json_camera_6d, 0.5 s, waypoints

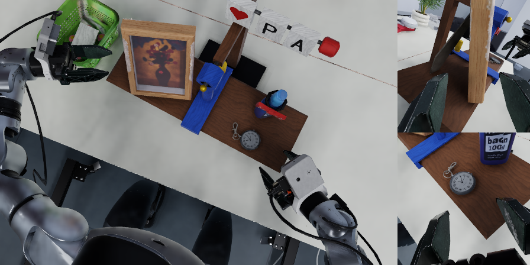R 143 57 696, -44 -57 69, 83 -54 8, 52. L -177 -130 699, 100 -2 -2, 0 83 -56, 49. Camera 833, 0 -19 -98
{"right": {"position": [0.143, 0.057, 0.696], "rotation": [-0.330, -0.613, -0.718, 0.835, -0.545, 0.081], "gripper": 0.052}, "left": {"position": [-0.177, -0.130, 0.699], "rotation": [-0.022, -0.564, -0.825, 0.004, 0.825, -0.565], "gripper": 0.049}}

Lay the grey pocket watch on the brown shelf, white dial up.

{"right": {"position": [0.162, 0.068, 0.689], "rotation": [-0.321, -0.614, -0.721, 0.839, -0.538, 0.085], "gripper": 0.052}, "left": {"position": [-0.177, -0.130, 0.699], "rotation": [-0.022, -0.566, -0.824, 0.004, 0.824, -0.566], "gripper": 0.050}}
